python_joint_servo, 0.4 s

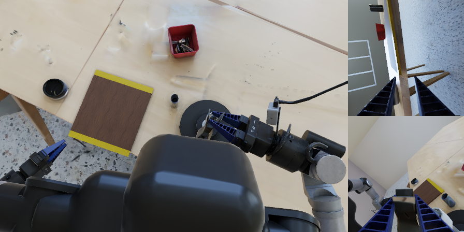R joints 15 -41 -5 -129 -125 57 -127, 263 -81 248, 34 94 3, 71 -23 -67, 38. L joints -3 76 -97 -72 -119 86 5, 157 382 2, 77 -56 -31, -25 18 -95, 37. Camera 92 -1 983, 21 3 -98, 14 -99 0
right.servo_j([0.258, -0.717, -0.093, -2.260, -2.177, 0.992, -2.212])
right.gripper.move(0.038)
left.servo_j([-0.057, 1.322, -1.696, -1.260, -2.075, 1.505, 0.087])
left.gripper.move(0.037)

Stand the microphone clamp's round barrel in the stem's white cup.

right.servo_j([0.226, -0.739, -0.075, -2.224, -2.197, 0.987, -2.147])
right.gripper.move(0.000)
left.gripper.move(0.035)
